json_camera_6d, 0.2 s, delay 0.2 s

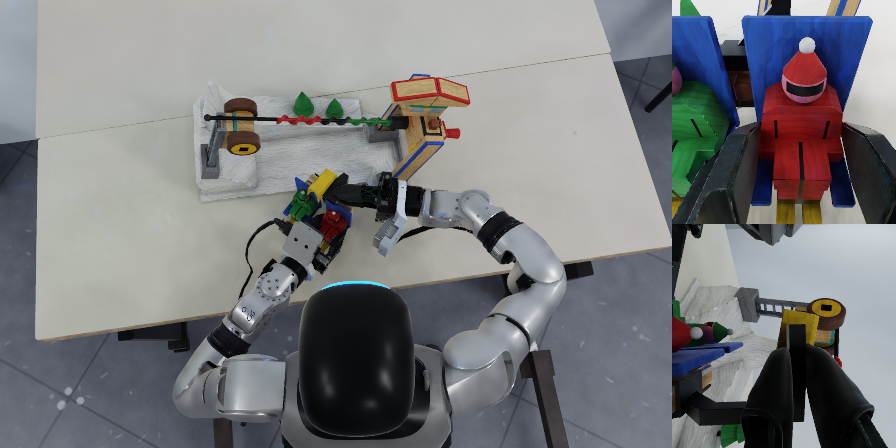R 4 -48 919, -99 -10 4, 0 -35 -94, 8. L -8 3 1001, 57 -66 49, 81 54 -22, 44. Camera 1013, 0 -31 -95
{"right": {"position": [0.004, -0.048, 0.919], "rotation": [-0.107, 0.931, -0.350, 0.000, -0.352, -0.936], "gripper": 0.008}, "left": {"position": [-0.008, 0.003, 1.001], "rotation": [0.126, -0.524, -0.843, 0.813, 0.542, -0.215], "gripper": 0.044}}

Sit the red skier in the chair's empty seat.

{"right": {"position": [0.004, -0.048, 0.919], "rotation": [-0.107, 0.931, -0.350, 0.000, -0.352, -0.936], "gripper": 0.000}, "left": {"position": [-0.007, 0.003, 1.000], "rotation": [0.126, -0.522, -0.844, 0.813, 0.541, -0.214], "gripper": 0.053}}
